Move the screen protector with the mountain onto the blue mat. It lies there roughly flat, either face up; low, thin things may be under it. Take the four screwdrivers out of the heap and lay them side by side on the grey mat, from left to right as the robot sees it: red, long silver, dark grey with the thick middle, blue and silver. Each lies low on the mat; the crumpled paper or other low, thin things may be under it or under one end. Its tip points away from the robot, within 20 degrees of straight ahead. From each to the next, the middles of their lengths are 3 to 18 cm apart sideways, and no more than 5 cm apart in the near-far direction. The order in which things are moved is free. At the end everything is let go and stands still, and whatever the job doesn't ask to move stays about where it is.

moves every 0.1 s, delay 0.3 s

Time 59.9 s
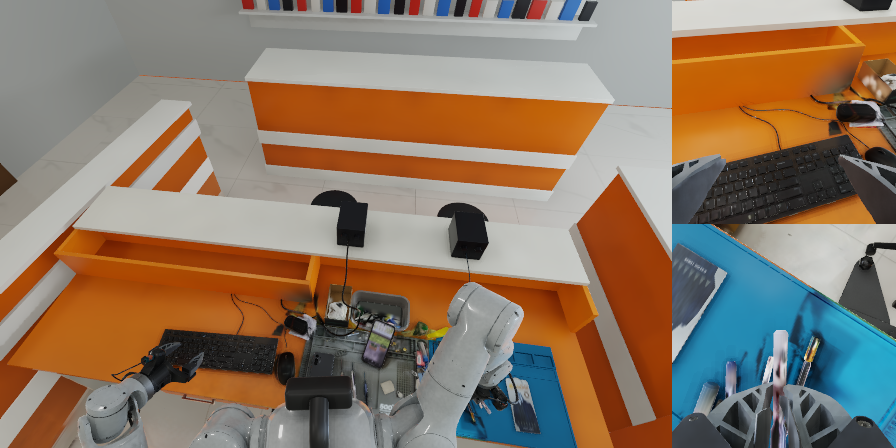C549 R601785310523595480408514462010e562649316 L385745337531558576593499463079e399739224

R460475506496503489492
R470481505497502492492
R485490503498501496492
R496496503
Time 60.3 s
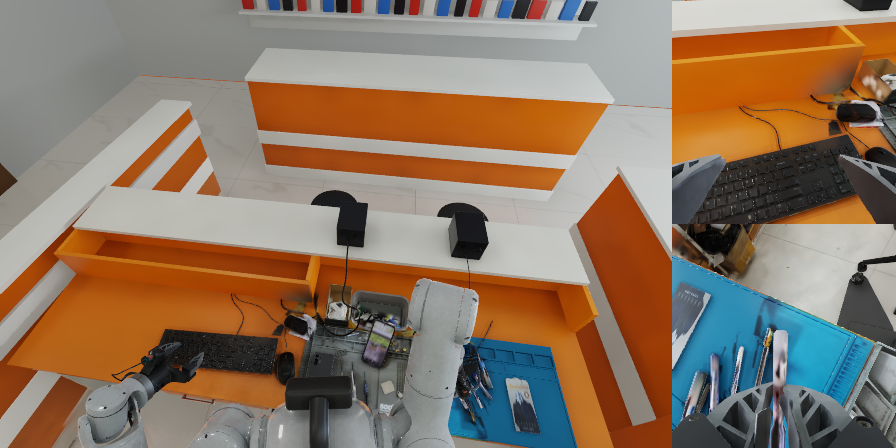C549 R583774311537588470409528471010e542642315 L385745337531558576593499463079e399739224

hold
hold
hold
R494505503501500501492e498501502
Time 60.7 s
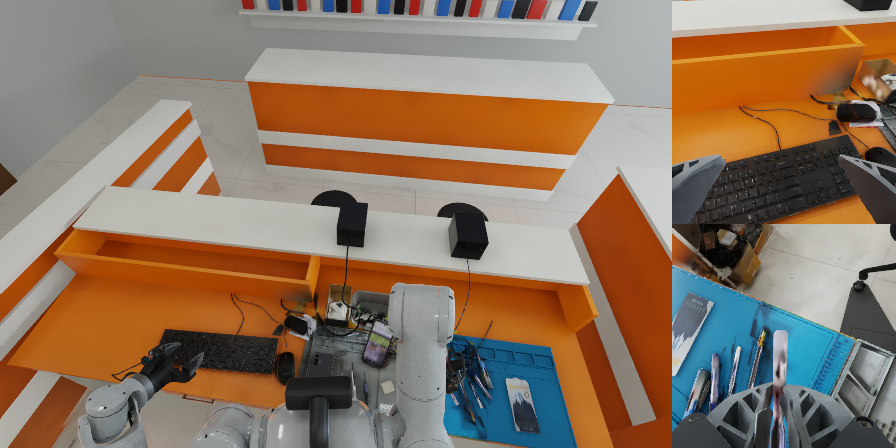C549 R579772312540586467409531471010e534641314 L385745337531558576593499463079e399739224

R477519507504500505492e498507510
R456536511507501511492e498515519
R438548510508504515492e498523527
R428552507509506516492e498529531
R424550503509508516492e498533532
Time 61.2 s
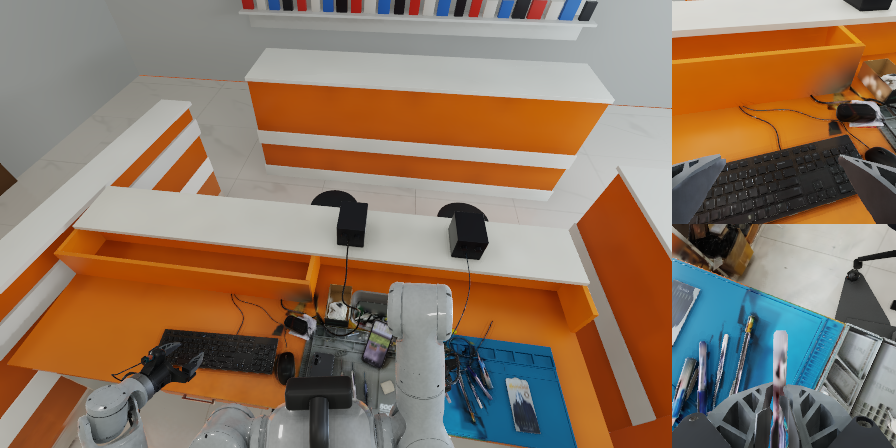C549 R570779316532591474407526474010e534644318 L385745337531558576593499463079e399739224

R427544496507510515492e499534529
R438535493506511512492e499532525
R453525491504509508492e499527519
R472515492501506504492e500518512
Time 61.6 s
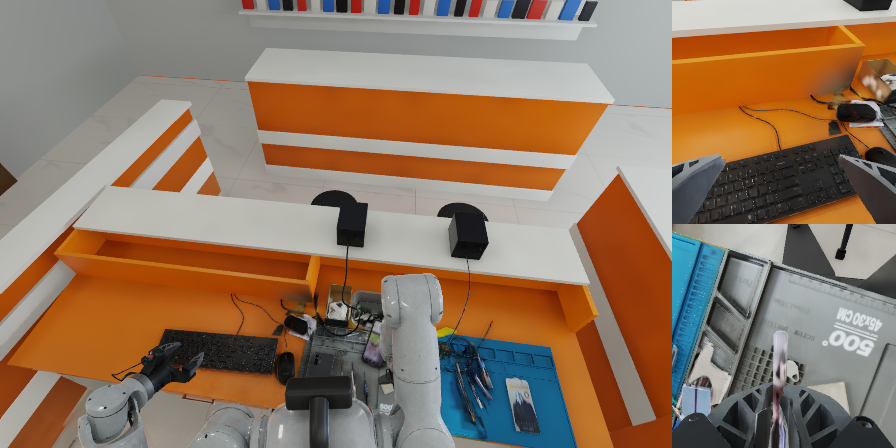C549 R540798320509599486401507490010e533654328 L385745337531558576593499463079e399739224

R488507495e500508505
R497502499
hold
hold
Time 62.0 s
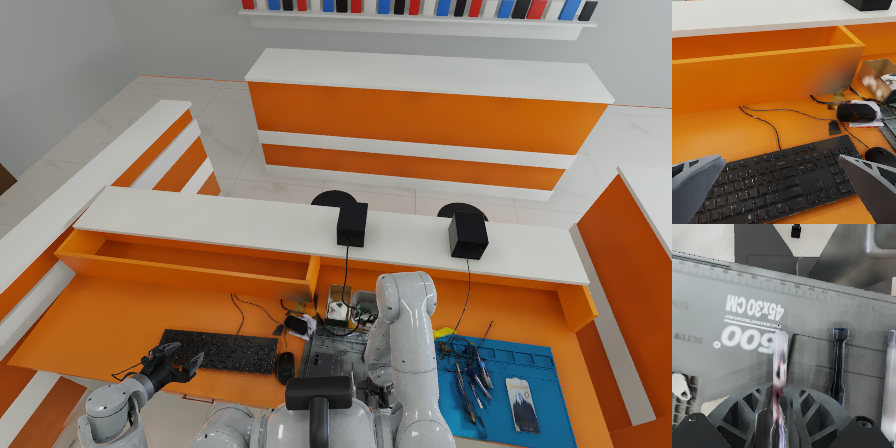C549 R527805318500599489400500499010e533662334 L385745337531558576593499463079e399739224

hold
R500501500501500500526
R500502500501500500526
R500492497499500500520
R500482498
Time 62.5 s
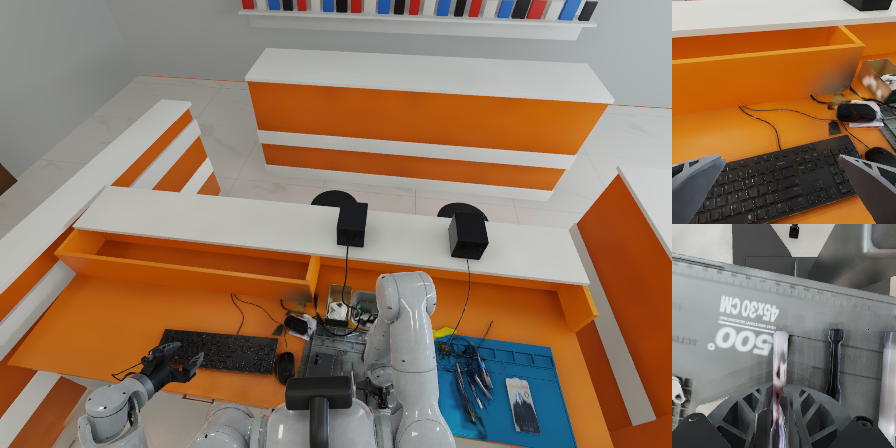C549 R527805319500599490400500499015e533661334 L385745337531558576593499463079e399739224

R500473502
R500468503
R500471503
R500475503
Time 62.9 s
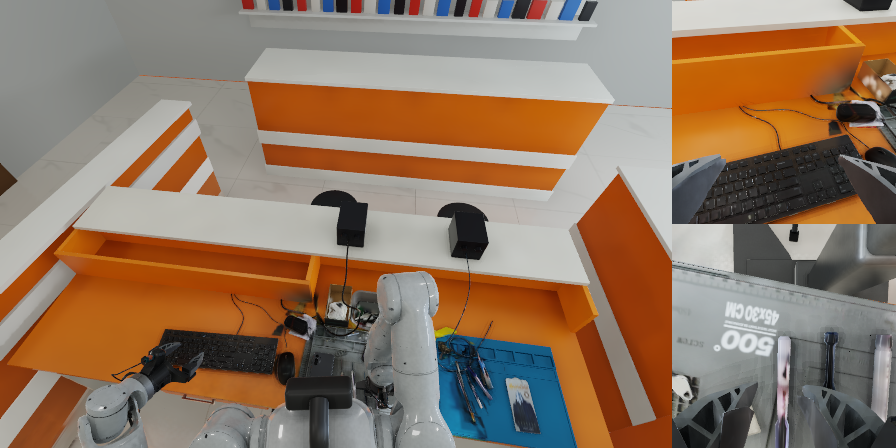C549 R527800317500599488400500499034e534657330 L385745337531558576593499463079e399739224

R500486502
R500495502
hold
hold
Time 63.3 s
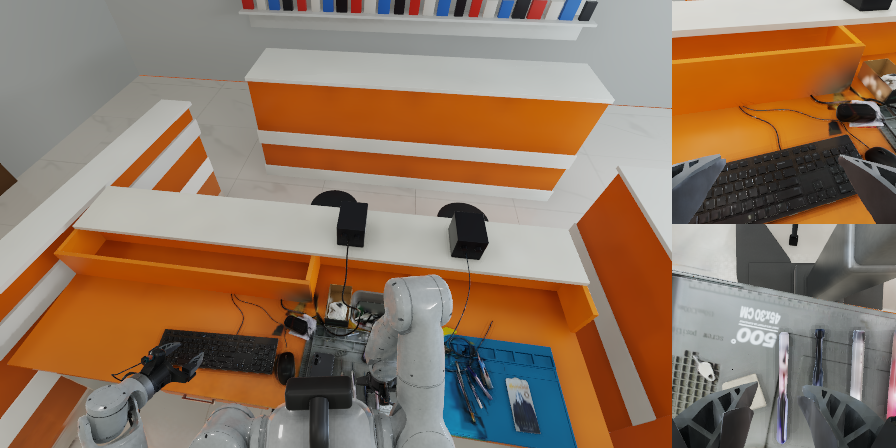C549 R527790318500599489400500499034e535648323 L385745337531558576593499463079e399739224

hold
hold
hold
hold
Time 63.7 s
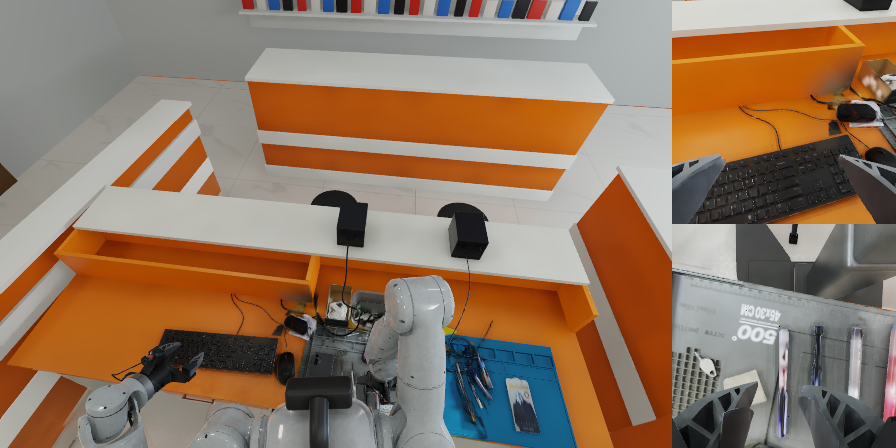C549 R527790318500599489400500499034e535647322 L385745337531558576593499463079e399739224

hold
hold
hold
hold
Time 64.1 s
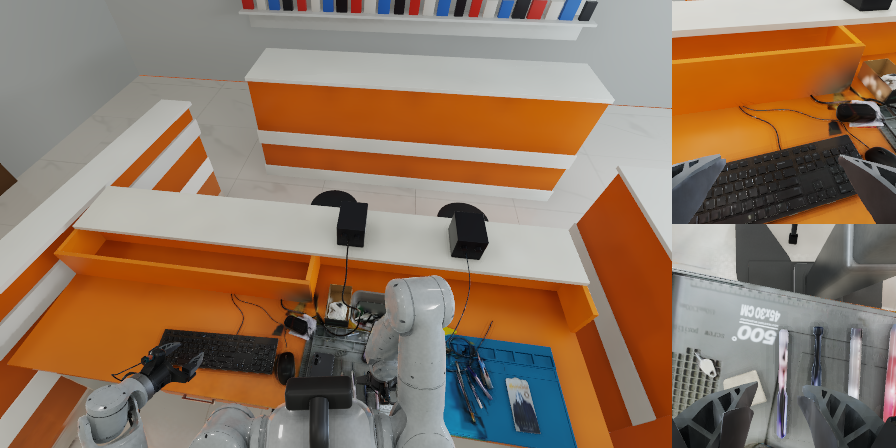C549 R527790318500599489400500499034e535647322 L385745337531558576593499463079e399739224

hold
hold
hold
hold
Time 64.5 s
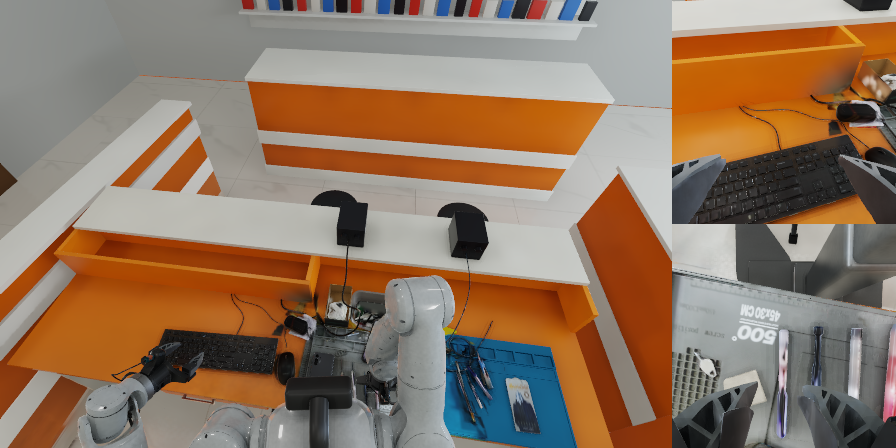C549 R527790318500599489400500499034e535647322 L385745337531558576593499463079e399739224

done
